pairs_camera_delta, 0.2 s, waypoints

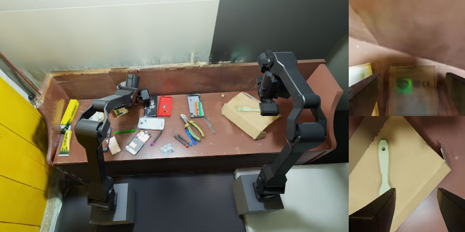R 378 -44 836, 19 55 81, -13 83 -54, 41. L -227 -87 1029, -21 -7 98, 94 -30 18, 62. Camera 854, -2 -52 -85

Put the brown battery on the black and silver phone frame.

R: position x=+0 y=+0 z=+0 grip=-1 | L: position x=+0 y=+3 z=+4 rotation rx=-0.1 ry=+0.0 rz=+0.0 grip=-1
